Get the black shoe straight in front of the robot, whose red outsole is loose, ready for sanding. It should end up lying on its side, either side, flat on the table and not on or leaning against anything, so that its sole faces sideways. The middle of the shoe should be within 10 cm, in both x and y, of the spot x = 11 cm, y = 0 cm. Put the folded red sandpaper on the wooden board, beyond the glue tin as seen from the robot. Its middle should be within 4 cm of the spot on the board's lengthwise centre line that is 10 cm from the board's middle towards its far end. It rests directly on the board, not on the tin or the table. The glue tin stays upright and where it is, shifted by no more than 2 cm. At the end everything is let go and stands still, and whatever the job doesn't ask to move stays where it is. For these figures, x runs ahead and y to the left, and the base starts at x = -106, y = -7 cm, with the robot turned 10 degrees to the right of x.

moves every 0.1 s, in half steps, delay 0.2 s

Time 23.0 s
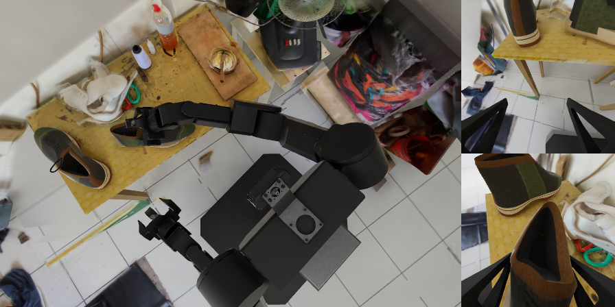C581 R421761310425564485476494597084e534746325 L431778245432554549565514575099e512758160

R500456506535486522490
R497454506535486525490
R497454503535484525490
R499456501534484523490
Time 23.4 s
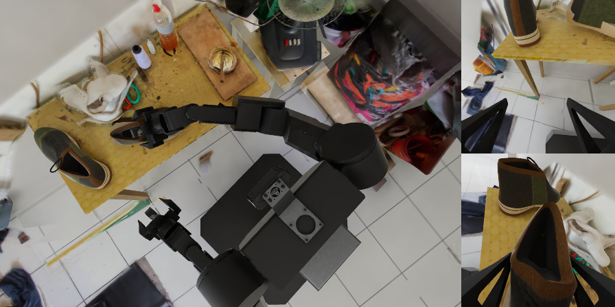C581 R422757309417555491467466588084e537744329 L431778245432554549565514575099e512758160

R497458503534486523490
R499460504536486523490
R501464504535486522490
R500464506534486523490
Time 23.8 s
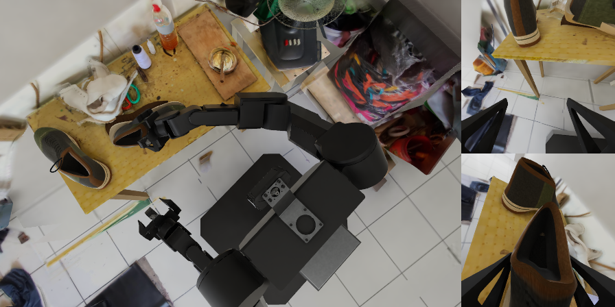C581 R423757308413548492462443573084e539742333 L431778245432554549565514575099e512758160

R498466507534486523490
R499466504534486523490
R499464504535486525490
R497464503534484523490
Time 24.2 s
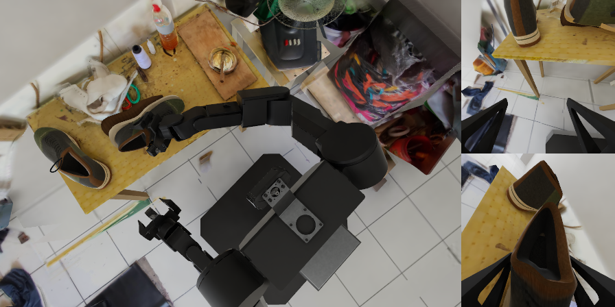C581 R424759307409541492461424552084e540739336 L431778245432554549565514575099e512758160

R496462499534484523490
R496474499534486526490
R497488497532484524490
R499494504520492514490
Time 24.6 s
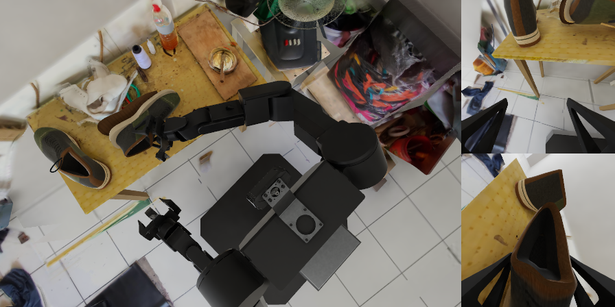C581 R425761306407535491464412530084e541737339 L431778245432554549565514575099e512758160

R497498514510498510490
R493490515508498514490
R496498510508498511490
R497502506508498509490
